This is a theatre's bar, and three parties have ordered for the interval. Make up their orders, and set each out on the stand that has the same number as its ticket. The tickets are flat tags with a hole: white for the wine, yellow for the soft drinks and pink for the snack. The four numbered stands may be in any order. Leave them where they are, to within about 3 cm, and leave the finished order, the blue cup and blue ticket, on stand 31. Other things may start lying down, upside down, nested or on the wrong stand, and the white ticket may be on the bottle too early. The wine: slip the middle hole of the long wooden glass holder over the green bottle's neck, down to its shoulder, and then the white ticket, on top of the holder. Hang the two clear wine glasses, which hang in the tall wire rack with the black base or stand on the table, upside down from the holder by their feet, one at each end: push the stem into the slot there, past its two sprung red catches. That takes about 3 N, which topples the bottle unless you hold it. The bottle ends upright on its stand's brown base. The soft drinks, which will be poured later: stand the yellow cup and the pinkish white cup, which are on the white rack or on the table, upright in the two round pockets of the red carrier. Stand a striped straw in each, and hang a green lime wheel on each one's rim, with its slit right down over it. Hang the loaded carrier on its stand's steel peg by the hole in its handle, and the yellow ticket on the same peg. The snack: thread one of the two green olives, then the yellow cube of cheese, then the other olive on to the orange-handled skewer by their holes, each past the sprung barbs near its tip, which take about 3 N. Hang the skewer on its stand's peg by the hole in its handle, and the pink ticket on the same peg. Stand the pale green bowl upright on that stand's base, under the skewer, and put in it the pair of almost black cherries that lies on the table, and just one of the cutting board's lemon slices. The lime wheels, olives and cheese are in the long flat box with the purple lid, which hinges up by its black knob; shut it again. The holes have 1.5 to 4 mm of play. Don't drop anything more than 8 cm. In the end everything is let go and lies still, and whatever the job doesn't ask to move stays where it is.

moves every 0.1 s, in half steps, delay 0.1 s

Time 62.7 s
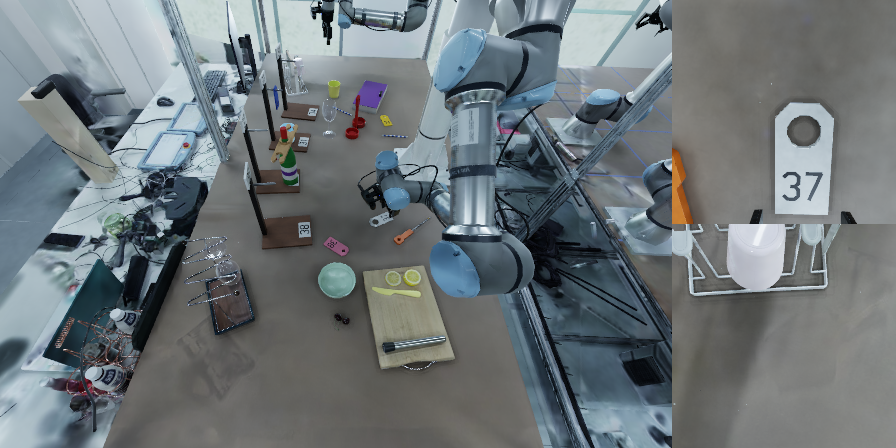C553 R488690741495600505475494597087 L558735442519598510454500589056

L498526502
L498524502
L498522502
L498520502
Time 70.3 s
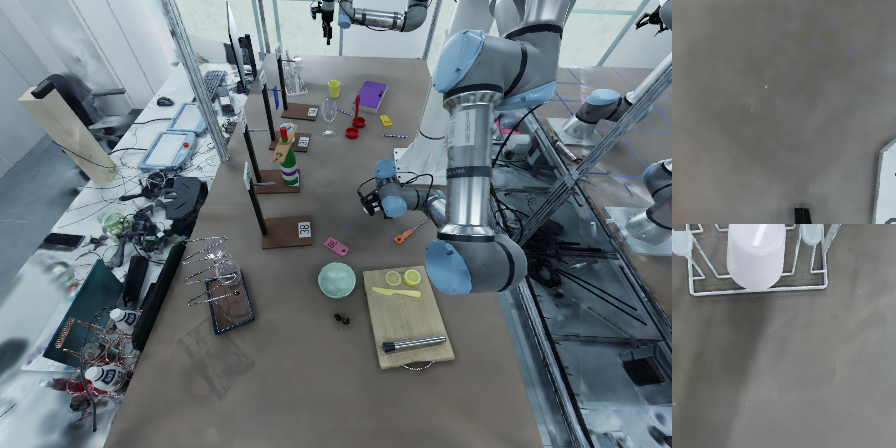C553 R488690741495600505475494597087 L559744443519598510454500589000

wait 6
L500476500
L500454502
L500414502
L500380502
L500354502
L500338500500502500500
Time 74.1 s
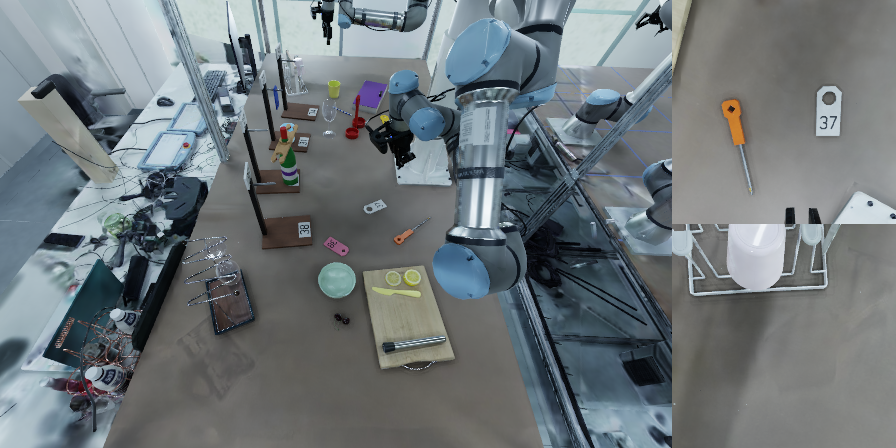C553 R488690741495600505475494597087 L559671444518598509455500589019

L499548512496498504534
L499548512496498502521
L499550514496500502521
L499550514496500502511
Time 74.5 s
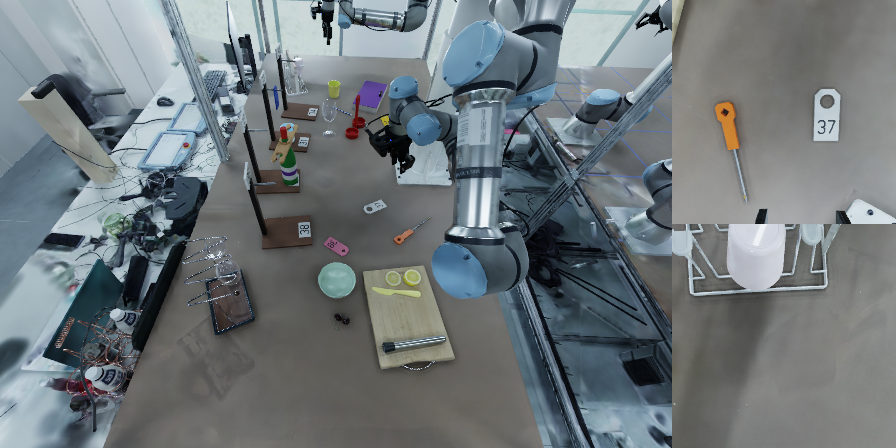C553 R488690741495600505475494597087 L558676446516598509454500589054

L497550514498500504500
L497550516
L499538512
L498538510498498504500
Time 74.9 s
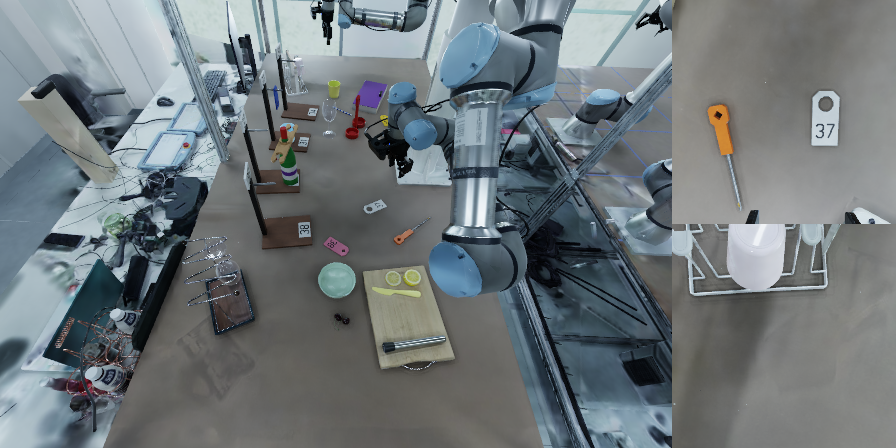C553 R488690741495600505475494597087 L558682448515599508454500589060

L498540510
L498544510
L499546512496498504500
L499548512
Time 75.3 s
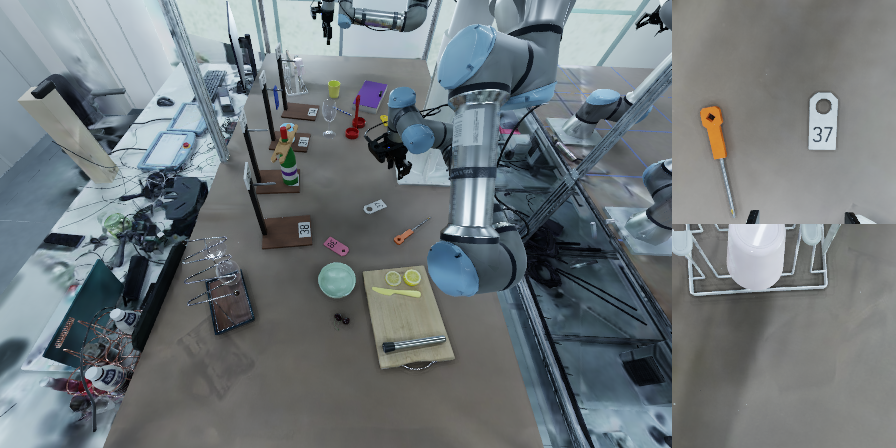C553 R488690741495600505475494597087 L558686449513599508454500589060

L499548514
L499548514496500504500
L499540512
L499540512
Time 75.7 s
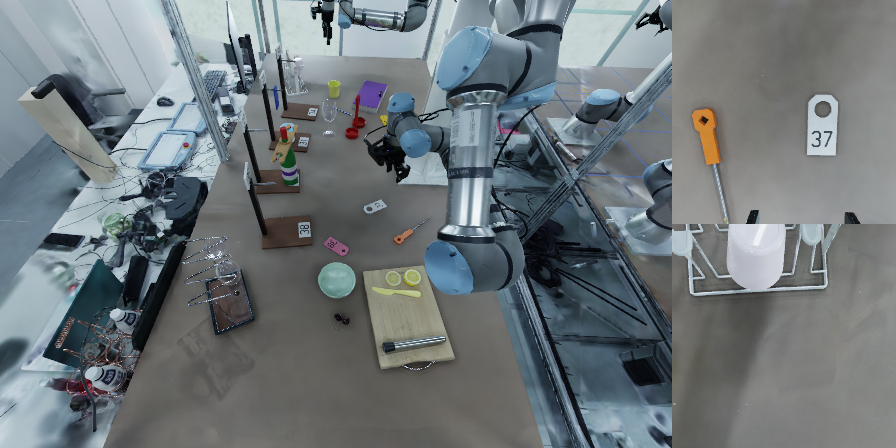C553 R488690741495600505475494597087 L558692451512599506453500588060

L499542512498500504500
L499544514
L497546514498498504500
L497548514
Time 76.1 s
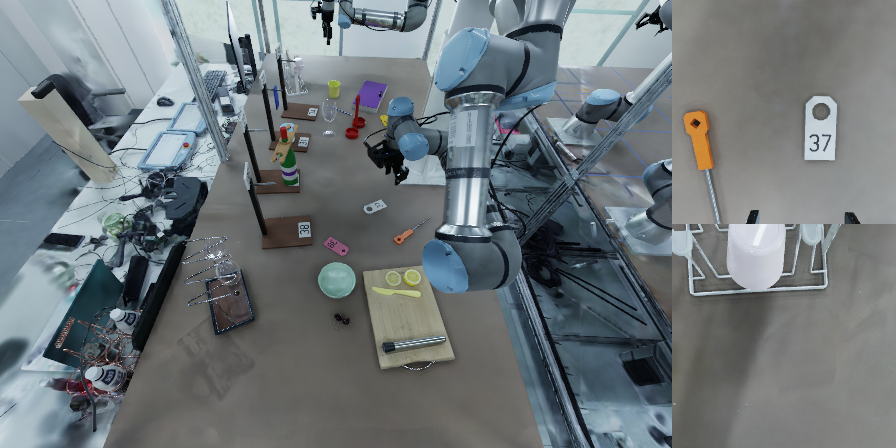C553 R488690741495600505475494597087 L558697452510599506453500588060

L497548514496498504500
L499550514
L499540512
L499540512498500504500
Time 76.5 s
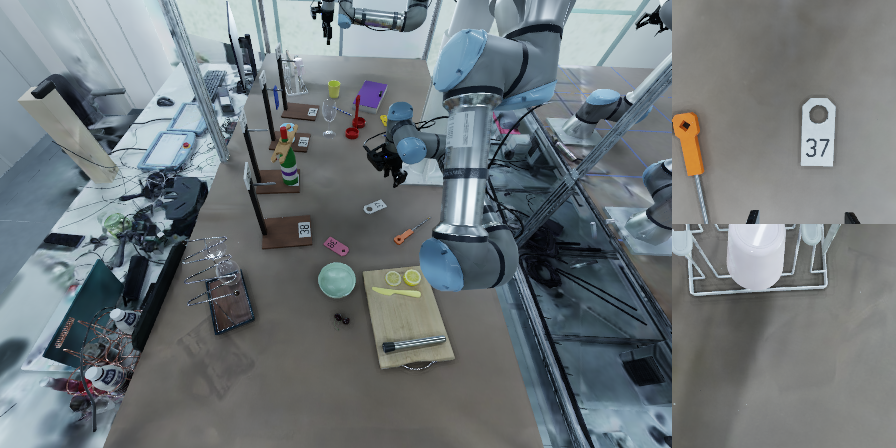C553 R488690741495600505475494597087 L557702454509599505453500588060

L499540512
L499544514498500504500
L499546514
L499548514496498504500
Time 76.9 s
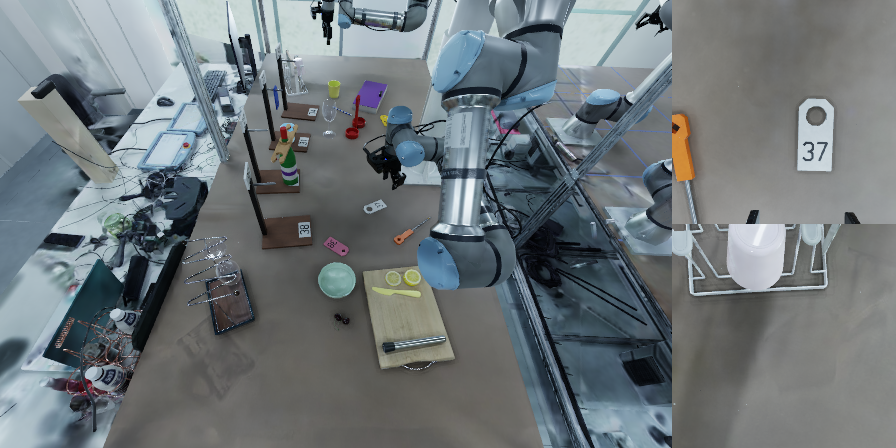C553 R488690741495600505475494597087 L557707456507600504453500588060

L499550514
L499550514496498504500
L499540512
L499540512
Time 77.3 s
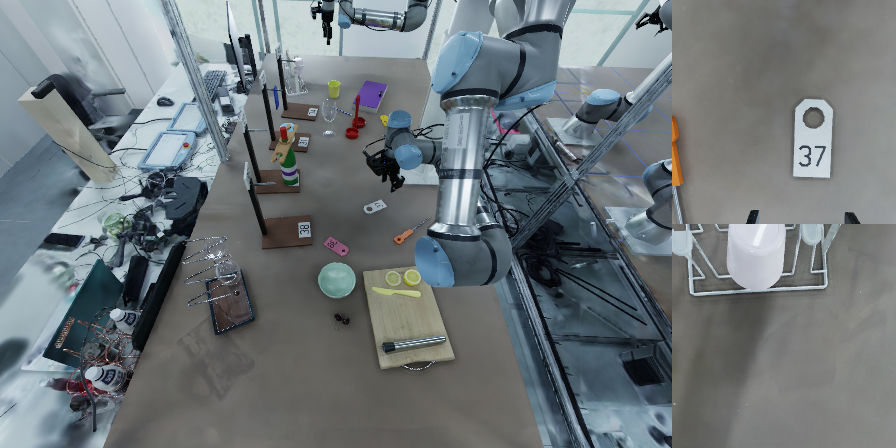C553 R488690741495600505475494597087 L557712457506600503452500588060

L499540512498500504500
L499542514
L499542514498500504500
L499542512
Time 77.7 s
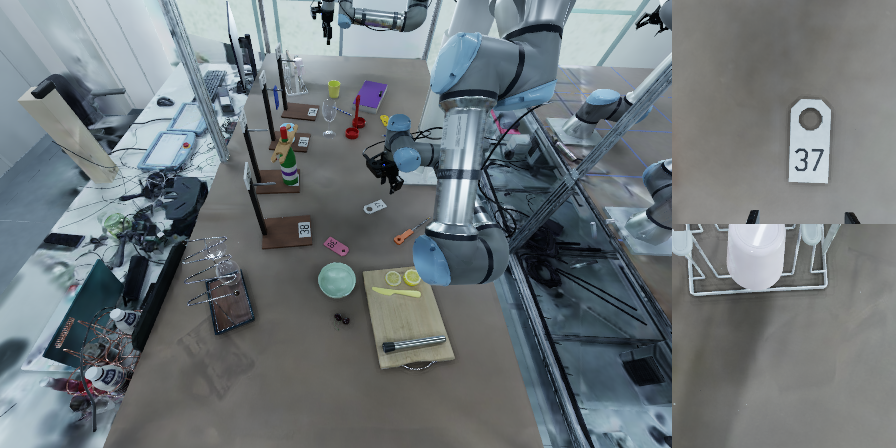C553 R488690741495600505475494597087 L557717459504600502452500588060

L499538512498498504500
L498536510
L498532510
L498530508
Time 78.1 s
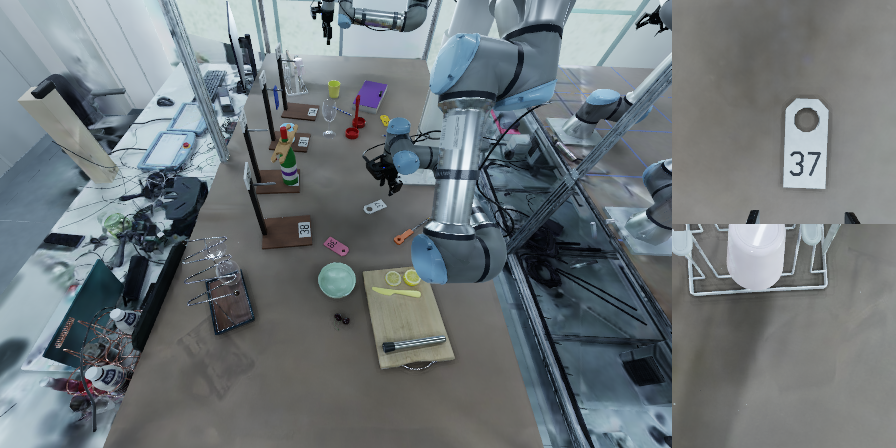C553 R488690741495600505475494597087 L556721460503600502451500587060

L500526508498500502500
L500524506
L500522506
L500520504
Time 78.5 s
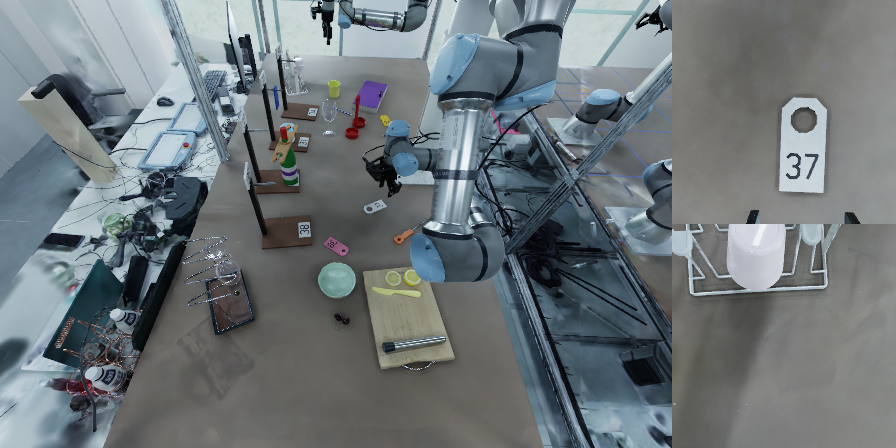C553 R488690741495600505475494597087 L556724461502600501451500587060

L500518504
L500518504498500502500
L500516504
L500514504
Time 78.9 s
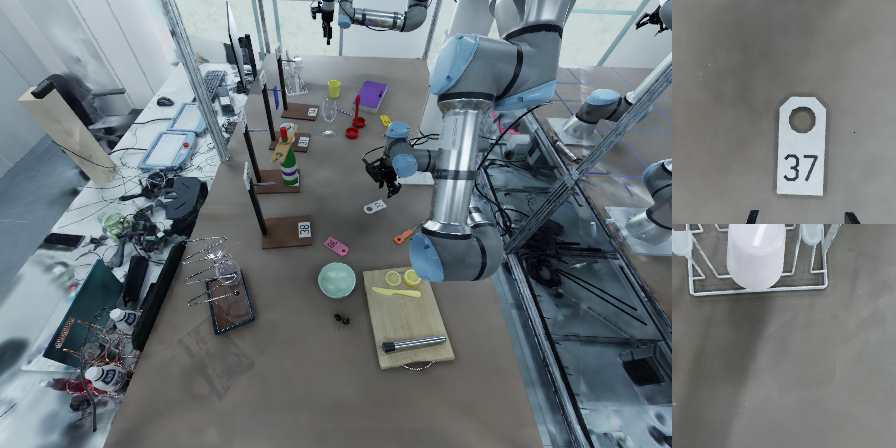C553 R488690741495600505475494597087 L556726462502600501451500587060

L500512502
L500512502
L500512502
L500510502
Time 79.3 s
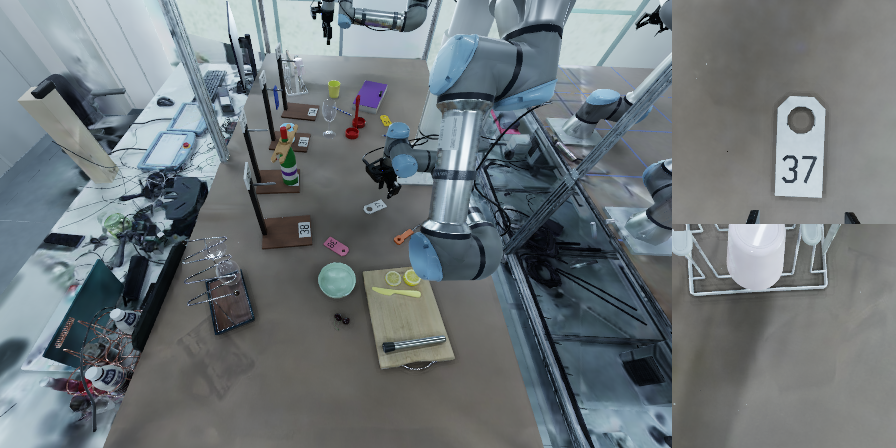C553 R488690741495600505475494597087 L556728463501600501451500587060

L500510502
L500510502
L500510502
L500510502
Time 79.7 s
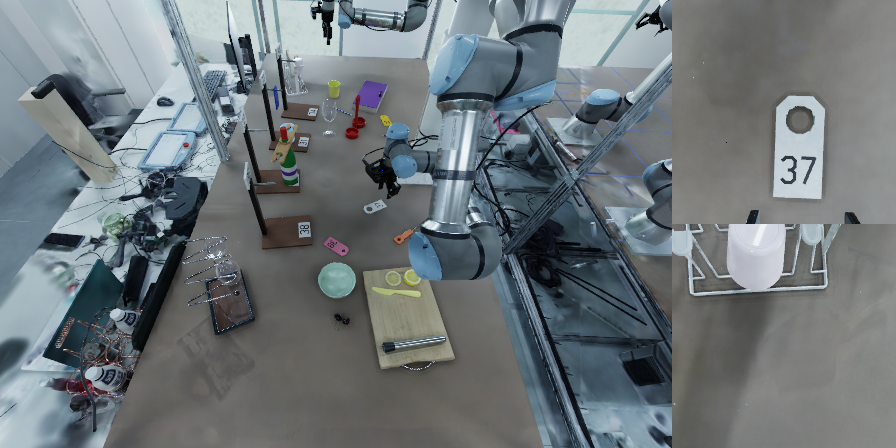C553 R488690741495600505475494597087 L556729463501600501451500587060

L500510502498500502500
L500510502
L500510502
L500508500
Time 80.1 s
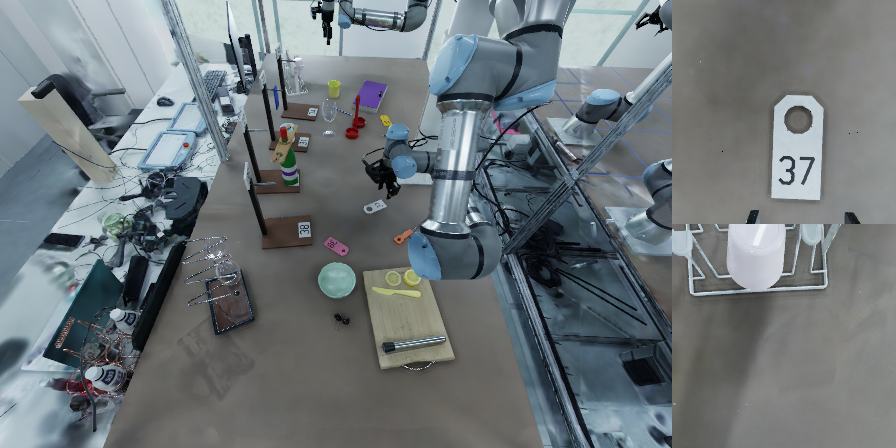C553 R488690741495600505475494597087 L556730463501600500451500587060

L500508500
L500506498
L500504498
hold
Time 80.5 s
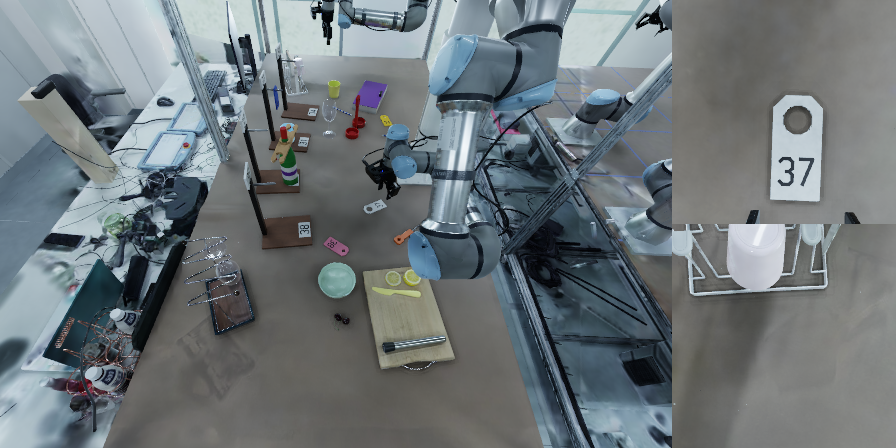C553 R488690741495600505475494597087 L556730463500600500451500587060

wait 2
L498512496
L494522494
L490530493500502500500
L488534493
L488534493
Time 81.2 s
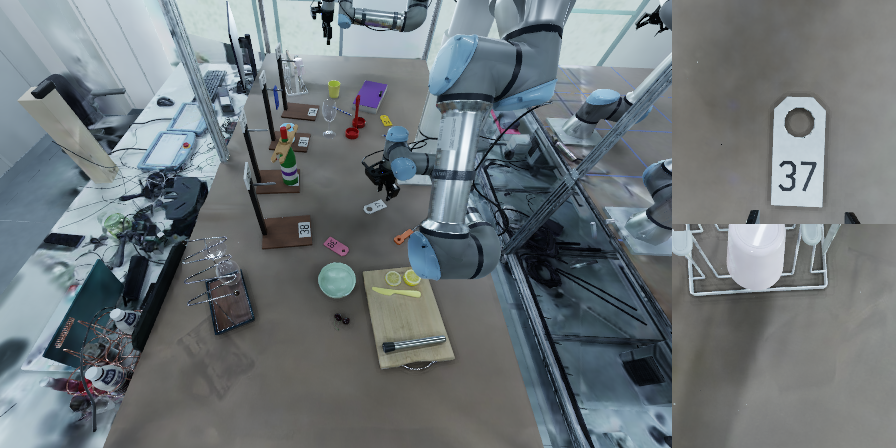C553 R488690741495600505475494597087 L555733463500600500451500587060

L490534493
L490532493
L492528494500502500500
L492526494
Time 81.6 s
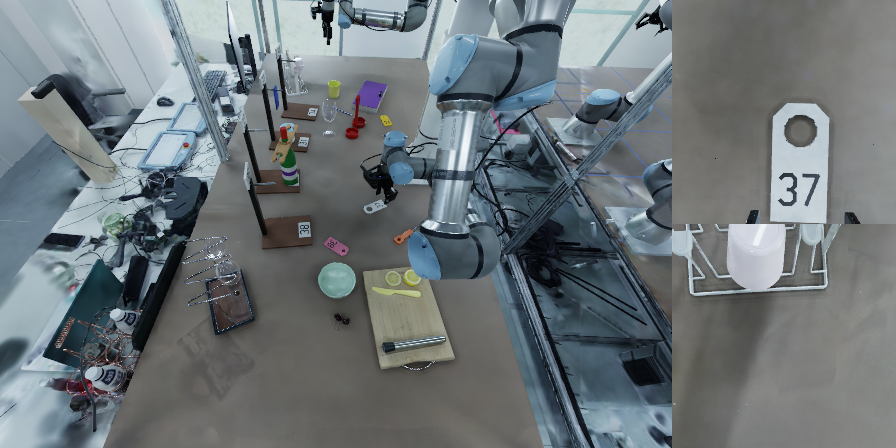C553 R488690741495600505475494597087 L554737462500600500452500588060

L494522496
L494520496
L494518498
L494514498
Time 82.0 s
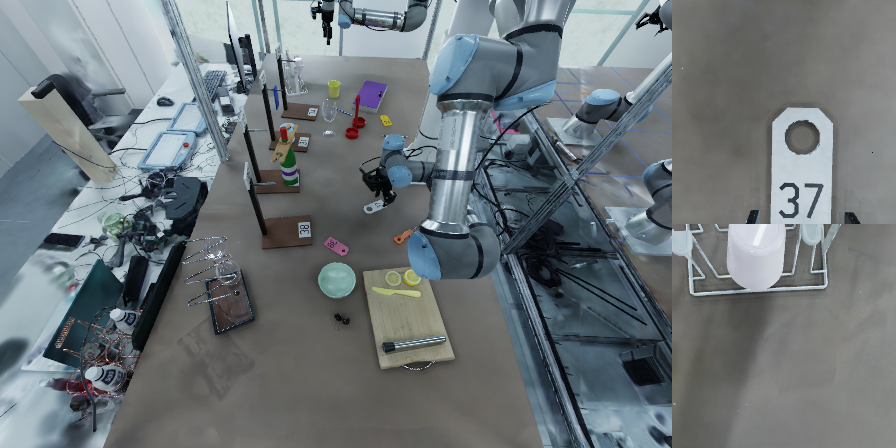C553 R488690741495600505475494597087 L554740461500600499453501588060

L496512498
L496510500
L498510500
L498510500
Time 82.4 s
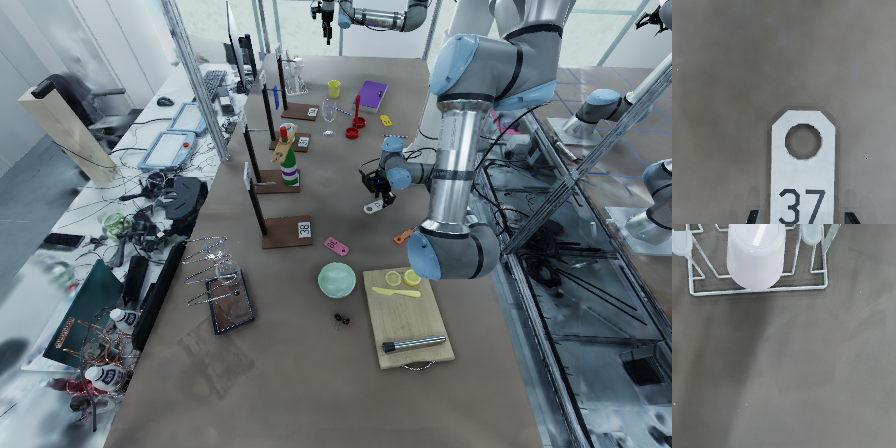C553 R488690741495600505475494597087 L553742461500600499453501588060

L498510500
L498510500
L500508502
L500508502
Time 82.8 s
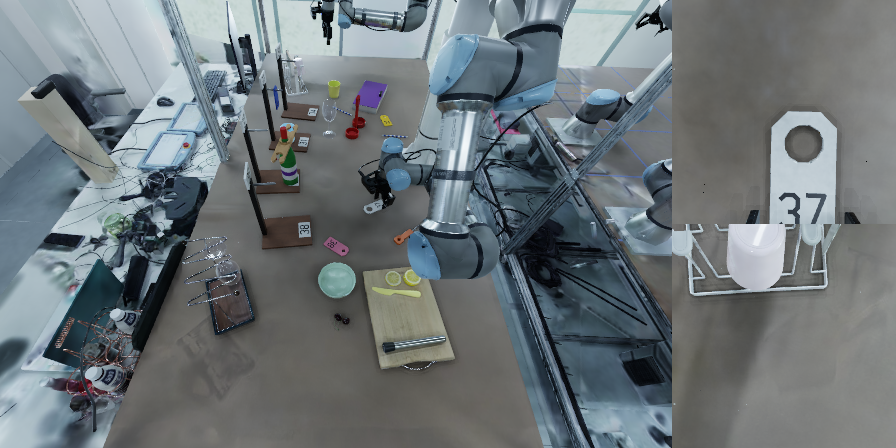C553 R488690741495600505475494597087 L553743461500600499453501588060

L500508502
L500508502
L500508500
L500508500
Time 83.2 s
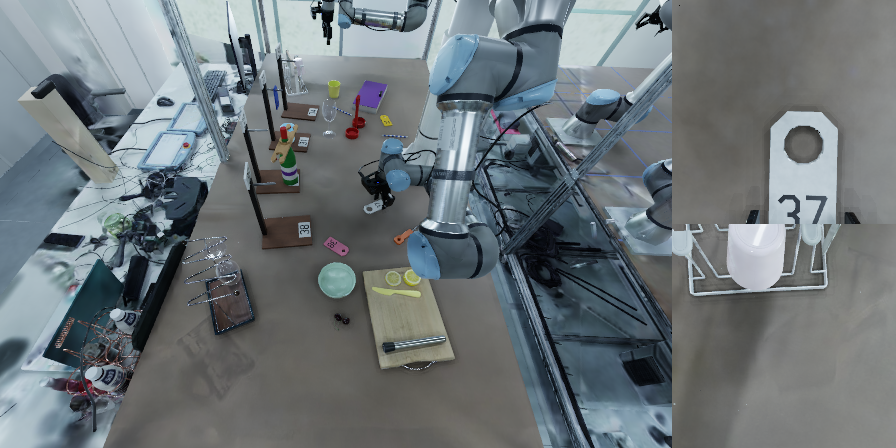C553 R488690741495600505475494597087 L553744461500600499453501588060

L500506500
L500506502
L500506502
L500506502
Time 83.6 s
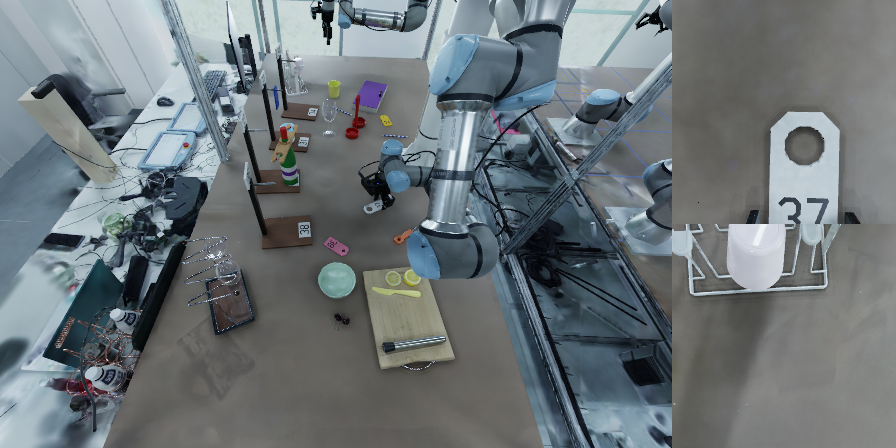C553 R488690741495600505475494597087 L553745461500600499453501588060

L500504502
hold
hold
hold
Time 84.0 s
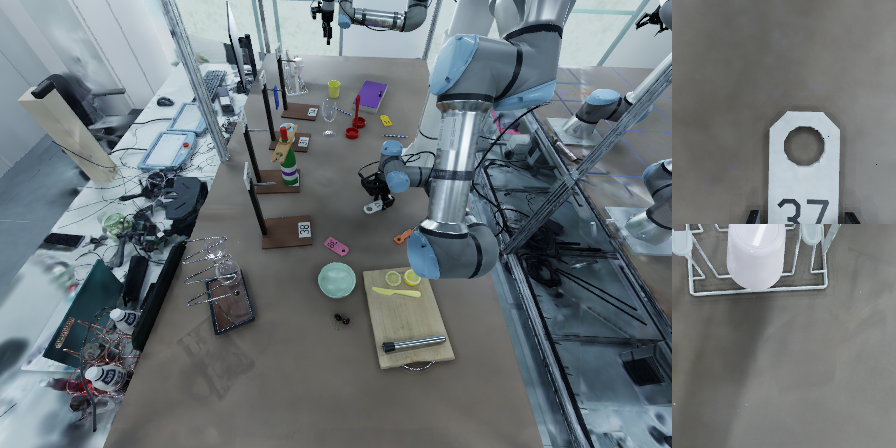C553 R488690741495600505475494597087 L553746461500600499453501588060

hold
L500500500500502500460
L500500500500502500460
L500500500500502500460
hold
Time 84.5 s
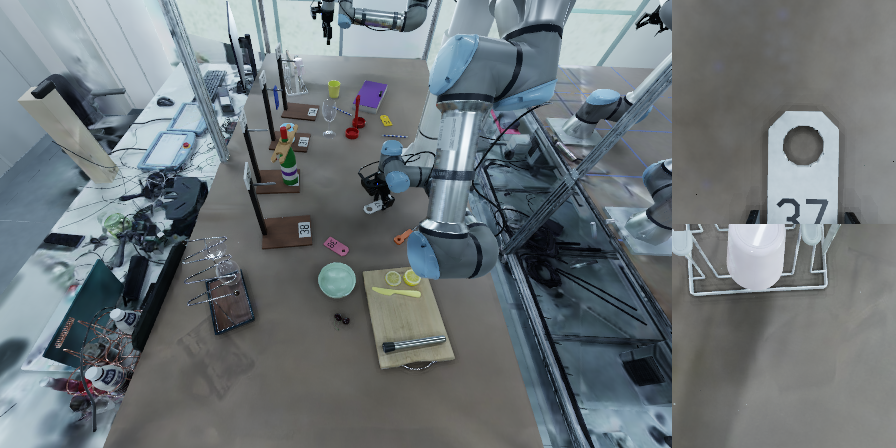C553 R488690741495600505475494597087 L553746461500600500453500588054

L500500500500500500460
L500498498500500500460
L500498498500500500460
hold
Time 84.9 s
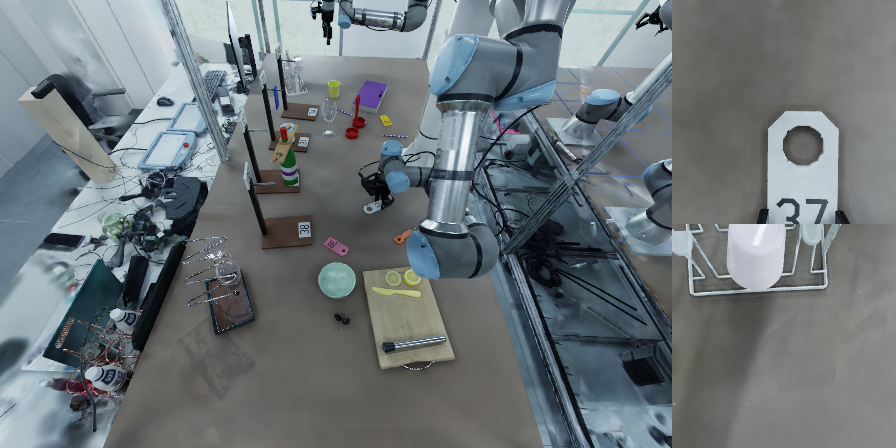C553 R488690741495600505475494597087 L553746461500600500453500588047

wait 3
L500474500
L500452500
L498410500
L498378498
L498352498
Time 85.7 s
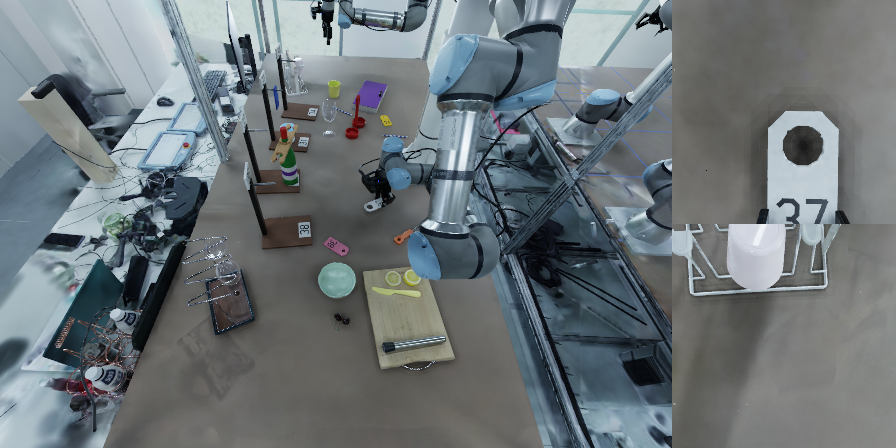C553 R488690741495600505475494597087 L553740461500600500453500588047

L498336498
L500328498
L500324498
L500322498
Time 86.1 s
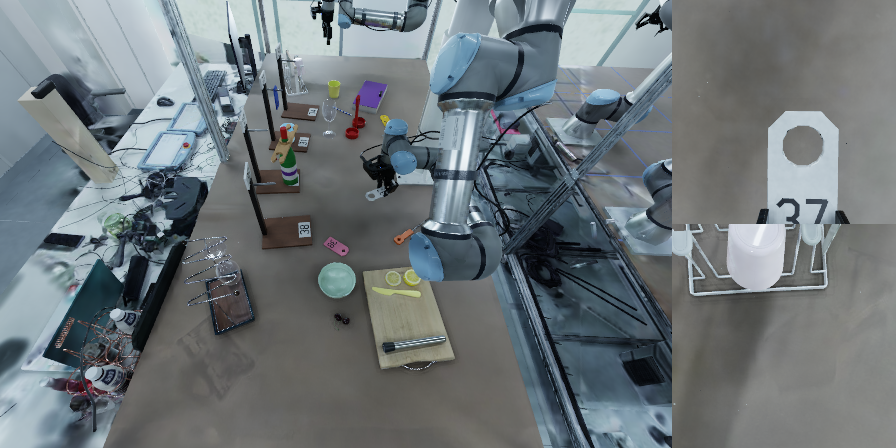C553 R488690741495600505475494597087 L553721461500600500453500588047

L500320500
L500320500
L500320498
L500322498
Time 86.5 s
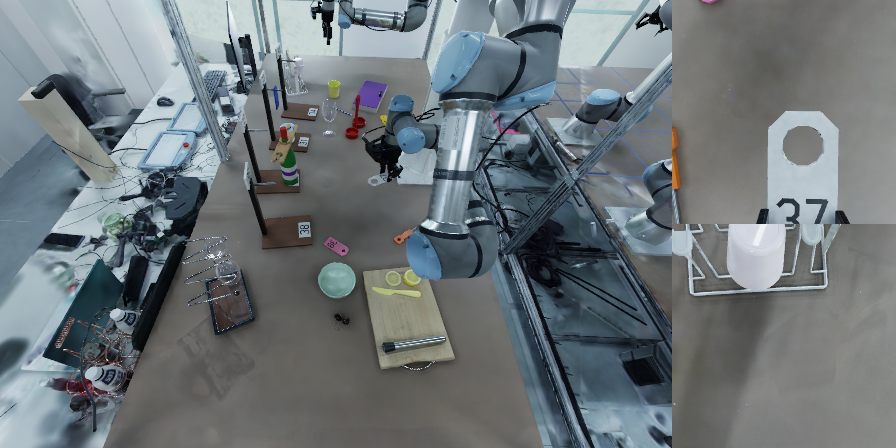C553 R488690741495600505475494597087 L553700461500600500453500588047

L500322498
L500344498
L500364498
L500404498
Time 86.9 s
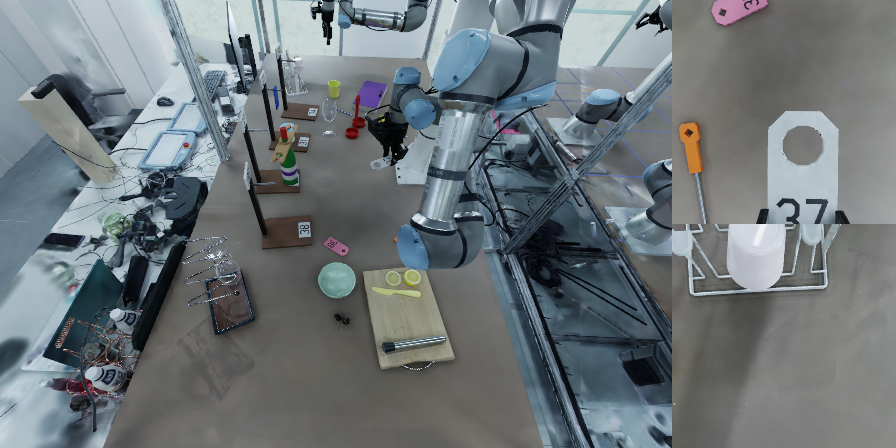C553 R488690741495600505475494597087 L553677461500600500453500588047

L500440498
L500466498
L500484500
L500492500
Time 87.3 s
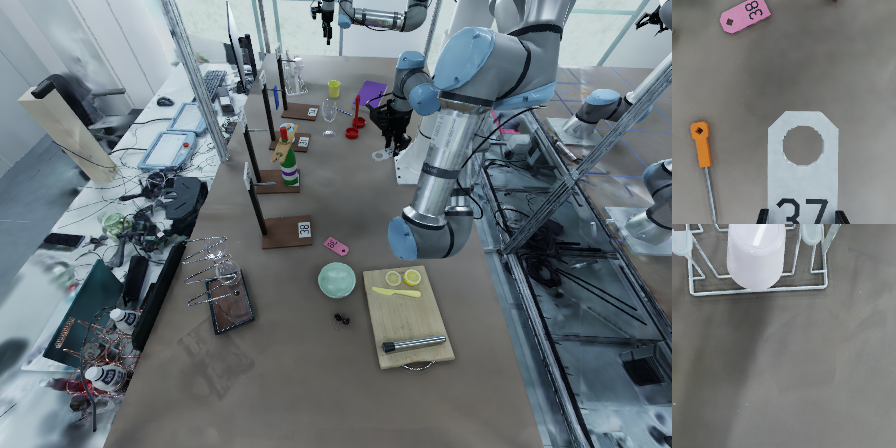C553 R488690741495600505475494597087 L553670461500600500453500588047

hold
hold
hold
hold
